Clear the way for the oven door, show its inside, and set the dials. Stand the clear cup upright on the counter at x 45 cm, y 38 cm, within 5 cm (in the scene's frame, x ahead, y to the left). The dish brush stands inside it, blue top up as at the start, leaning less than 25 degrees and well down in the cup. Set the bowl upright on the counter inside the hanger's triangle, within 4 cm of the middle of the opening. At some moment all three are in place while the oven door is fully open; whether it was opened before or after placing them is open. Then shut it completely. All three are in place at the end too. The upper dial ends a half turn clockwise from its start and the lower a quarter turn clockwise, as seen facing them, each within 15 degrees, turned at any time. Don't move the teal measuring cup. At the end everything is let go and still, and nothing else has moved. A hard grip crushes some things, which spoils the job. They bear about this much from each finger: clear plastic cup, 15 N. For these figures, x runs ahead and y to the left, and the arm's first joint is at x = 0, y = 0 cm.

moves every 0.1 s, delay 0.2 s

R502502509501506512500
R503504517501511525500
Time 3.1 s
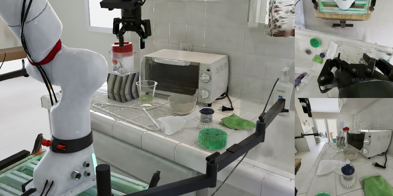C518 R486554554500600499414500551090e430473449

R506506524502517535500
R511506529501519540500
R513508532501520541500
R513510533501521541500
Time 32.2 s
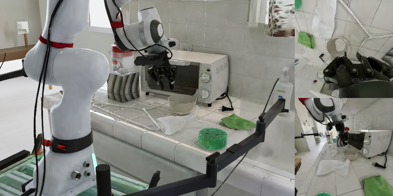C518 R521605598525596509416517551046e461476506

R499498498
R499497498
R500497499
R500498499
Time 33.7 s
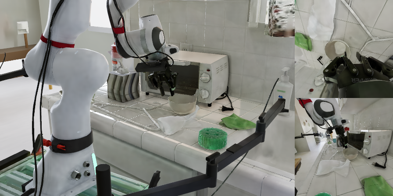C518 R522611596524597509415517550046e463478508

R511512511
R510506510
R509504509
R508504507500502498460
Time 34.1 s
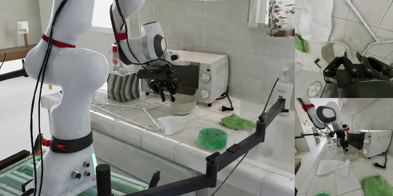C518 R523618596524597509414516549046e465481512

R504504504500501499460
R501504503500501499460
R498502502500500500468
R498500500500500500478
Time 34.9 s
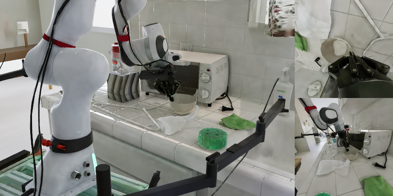C518 R526619599526596509416518551006e466483515

R497500497
R497500497
R497500497
R497500497
R497500497
R497500497
R496488497
R496476497
R486467497
R477459497
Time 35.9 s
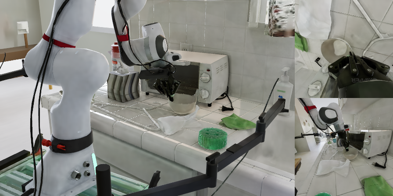C518 R526619599526596509416518551006e466483515

R458463495
R443471493
R429482491
R423488490
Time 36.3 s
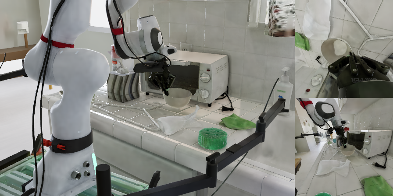C518 R518611599524596510415516550006e462478509

R423492489
R424492490
R429494490499501497494
R432496492499501497494
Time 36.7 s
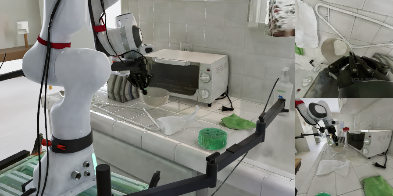C518 R496610597523597510415515550006e455474503

R449508494500501497494
R464519497500501497494
R484520500500501497494
R496517505
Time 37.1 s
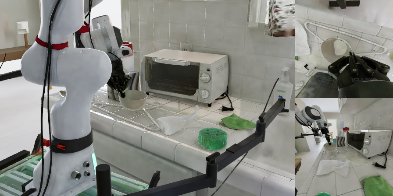C518 R471613593523597509415516550006e449473500

R502514510
R504512512
R506507513502500498494
R506504513
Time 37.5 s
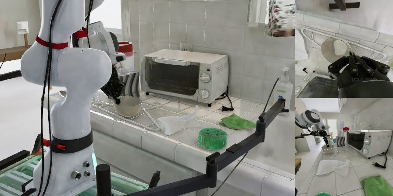C518 R467619590524597507415517550006e449474503

R506504513502500498529
R506504513502500499529
R506504513502500499527
R507502513502500499518
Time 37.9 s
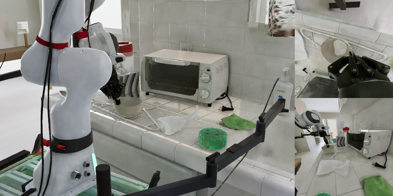C518 R467619590524597508415517550013e449474504

R506501512501500498509
R504500510
R501499506
R499499502
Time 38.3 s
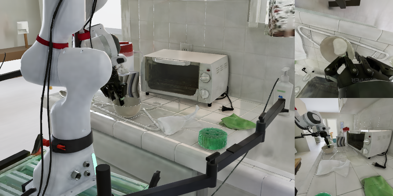C518 R469620592525596509416517551036e450475506

hold
R500499498
R501499497
R501499497
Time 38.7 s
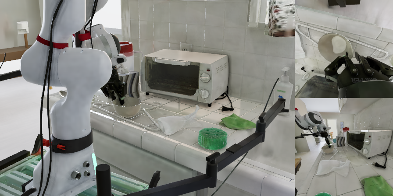C518 R468620594525596509416517551036e450475507

R501499497
R501499498
R500498498
R500498499
hold
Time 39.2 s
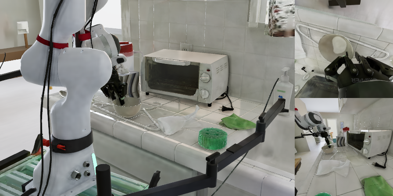C518 R469621594526596509416518551036e449475507

hold
R495479498
R491459496500500501500
R493445496497507510506
R493452495497506512506
R498449495495511520500
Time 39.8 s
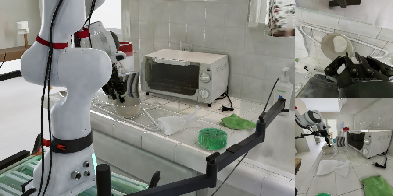C518 R468616594526596508417518553036e449474503

R509454495496514528500
R519455497498517536500
R534458502505518539500
R543462505510519540500
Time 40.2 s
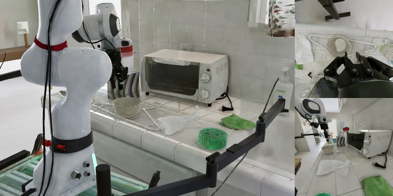C518 R468601592506600500423505564042e448470493

R548468508517519537500
R551471510522520535500
R553477513528521530500
R557481514531523525500
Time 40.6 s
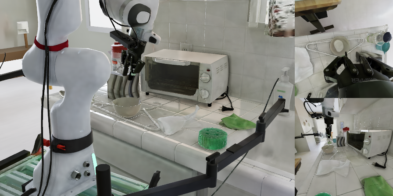C518 R479588591467594512444471578042e452470490

R559487516533525519500
R560492516534527514500
R558497515534529508500
R557500513533532504500
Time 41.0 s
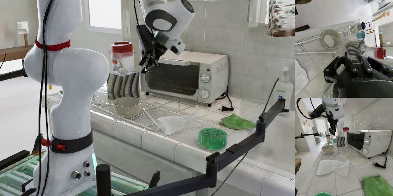C518 R495580596451573549477436573042e456470489

R555504512530535498500
R555508511527537494500
R550512511523540490500
R547515510519541489500
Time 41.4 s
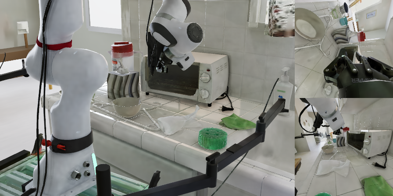C518 R510576603468544584502412547042e459471490

R539519510514541488500
R527522505506531490500
R525524505504532490500
R520522500500523492500
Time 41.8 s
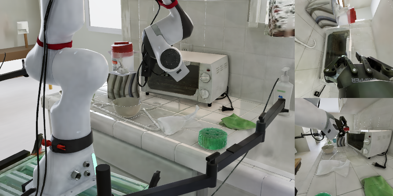C518 R522574609506521598509402520042e460472493

R515521496498516495500
R509520492496509497500
R509517490496506498500
R508515490496505498500
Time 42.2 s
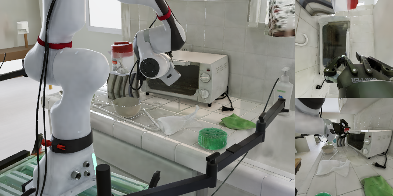C518 R525576612526514595506401513042e460473497

R506516490496504499500
R505515491496503499500
R503512493496502500500
R502507496497501500500
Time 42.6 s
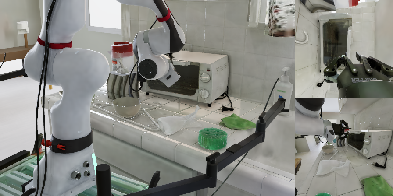C518 R527577611530515594505401514042e460473498

R501502498
hold
R500498501
R500497501
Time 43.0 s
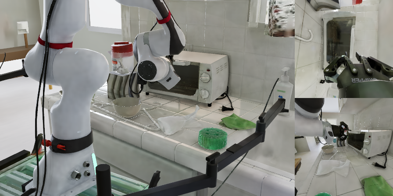C518 R527580609531517593505402517042e460474498

R500497501
R500497501
R501497501
R500497501
R500498500
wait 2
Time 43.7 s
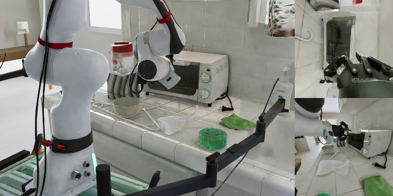C518 R527580610531518593505402517042e460473498

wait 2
R508501511
R517501522500497500500
R521502529500497500500
R523507532500497501500
R519511529499497502500
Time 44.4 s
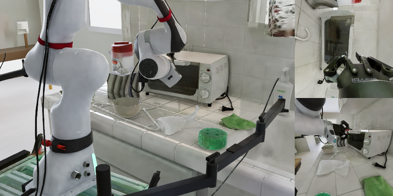C518 R529578612531517594504401516042e461474499

R515513526499498503500
R510513519499498503500
R506511513499498502500
R503510508499498502500
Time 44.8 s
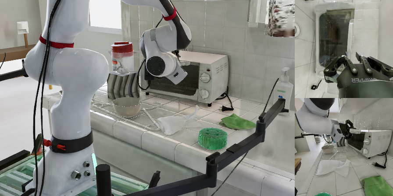C518 R534577619530516594503401516042e463476503

R501509506
R501508505
R500508505
R501508504500499502460
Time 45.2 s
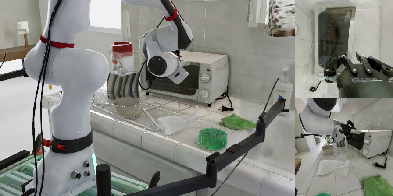C518 R535578620530517594503401517042e464477505

R501506503500499501460
R501503502500499501462
R500500501501500500472
R500501500500500500480
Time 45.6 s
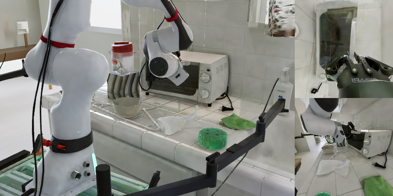C518 R535580621528518594505402517024e465478507

R500501500500500500480
R500501500500500500480
R494503489501500500490
R488504478502500499490
R482508467
R477512458503500499490
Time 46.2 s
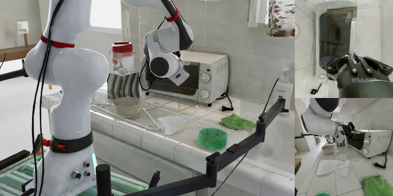C518 R535580621528518594505402517020e465478507

R473517451
R470522446500501499490
R470529444499502499490
R470534443499502500490
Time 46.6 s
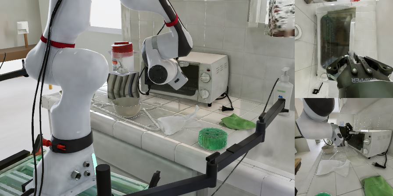C518 R532580616527511596504401510021e465477505

R476532453497502500490
R482528463496502501490
R487524473494502501527
R490522478494502502527
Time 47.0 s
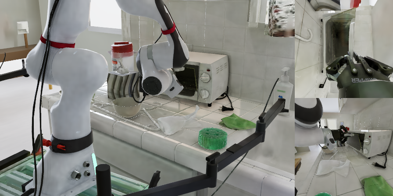C518 R528583608526506596502400506023e465476503

R491521480494502502527
R494515484496502501519
R498507490497502499510
R501498496
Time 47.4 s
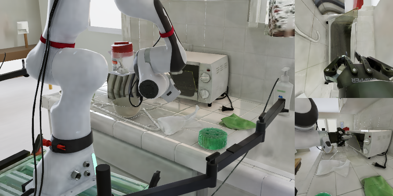C518 R524589603527510596504401509044e465476503

R505493497489503502500
R506491495477505506500
R510500487472505508500
R514508480473505510500
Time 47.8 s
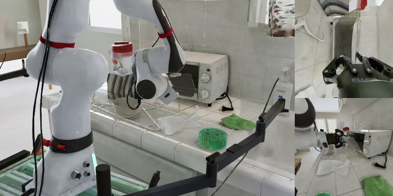C518 R523591600527514595504401513051e465476502

R517518477480504509500
R518527478485503507500
R521536479487503507500
R526544477486504507500
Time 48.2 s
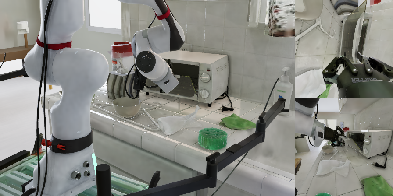C518 R524593594529544585512410542050e458472493

R529552478486505507500
R500500500500500500500
R500500500500500500500
R502494504
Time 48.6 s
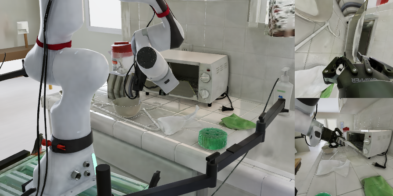C518 R523597590526551582514414549050e458471492

R503493505
R503492507
R503491508
R503490509
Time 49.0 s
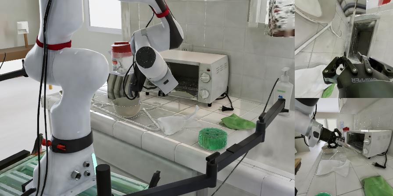C518 R522598588527552581514415551050e458471492

R503490509
R503492510
R504493511
R503500510500501500500
R503507508499501501500
R502514507497502502500
R501521506495502503500
R501526506494503504500
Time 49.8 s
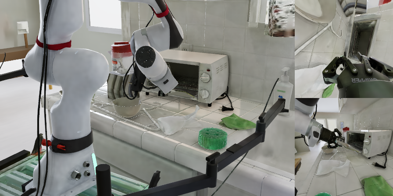C518 R522598588527553580515415551050e458471492

R502527506494503504500
R502527508495503504500
R503526509495503504500
R503524510496503503500
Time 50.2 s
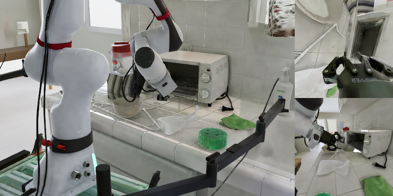C518 R522604586527559576517419556050e459472496

R504521511496502503500
R504519512497502503500
R504517513497502503500
R504511513499502502500
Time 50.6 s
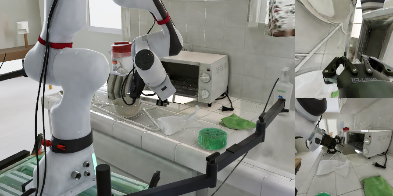C518 R521611586527563573520423560050e461474500

R504506513
R504502513
R504500513
R504498513
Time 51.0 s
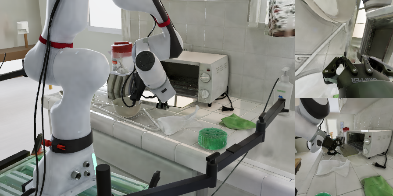C518 R522615586526567570522425563050e462476504

R504498513
R504497513
R504496513
R503495513
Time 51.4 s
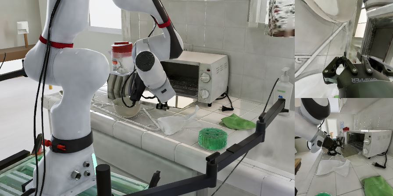C518 R522616586527567569523426563050e462476505

R503495513
R503495513
R503495513
R503495513
R504494506
R504494500
R513494495
R521494489
R529495490
R534497492
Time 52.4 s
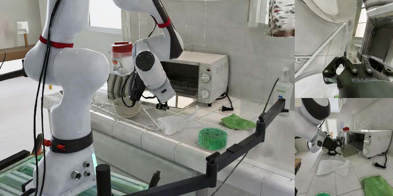C518 R522616585526568569524426563050e463477505

R531500500
R527503508
R519504509
R510505506
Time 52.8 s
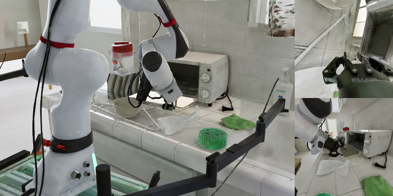C518 R529615584527567569524425562050e465477505

R504505502
R501503498
R500502497
R499502496
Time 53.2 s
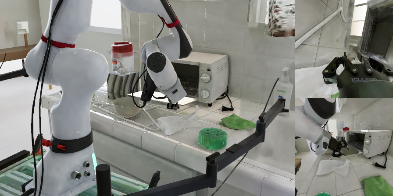C518 R533616587528566570523425562050e466479507

R499502496
R499502496
R499501496
R498501496
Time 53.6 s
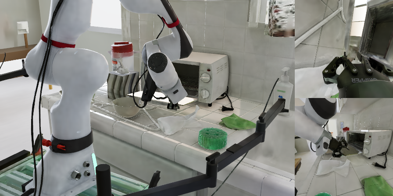C518 R533616587527566570523425562050e467479508

R498501496
R498501496
R498501496
R498500497
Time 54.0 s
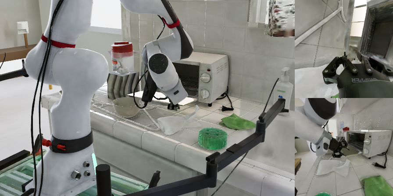C518 R533616587527565571523424561050e467479508

R498499498
R498498499
R499498500
R499498500
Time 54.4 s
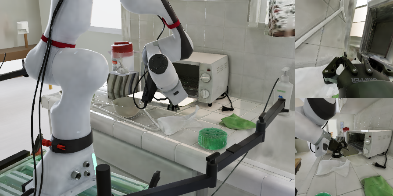C518 R533617586527566571523425561050e467479507

R499498500
R499498500
R499498500
R499498500
R499498500
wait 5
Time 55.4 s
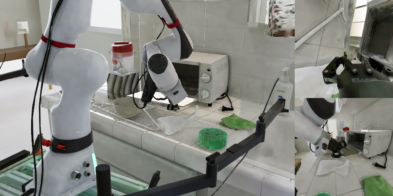C518 R533616586527566571523424561050e467479507

R499504497499500500500
R497508494498500501500
R497507494
R498507495
R498506496
R499505498
R500504499
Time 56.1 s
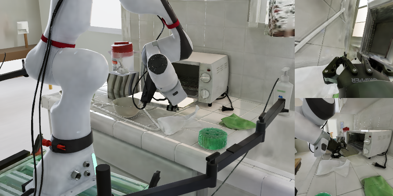C518 R532617585526566570524425562050e467479507

R500503499
R500503499
R500503499
R501503500
R501503500
R501503500
R501503500
R501503500
R501502500
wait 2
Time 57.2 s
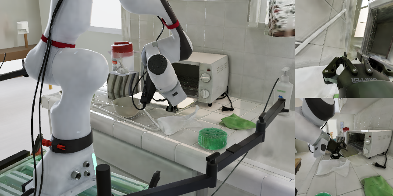C518 R532618584526567570524425562050e467479507

hold
hold
hold
hold
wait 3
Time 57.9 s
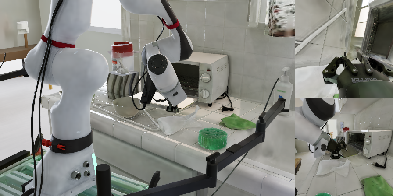C518 R532618584526567570524426563050e467479507

hold
R500483502504499498500
R501465504509499497500
R503448507514498495500
R505434510518498493500
R509425515522498492500
R511422517524497491500
R512427520524497490500
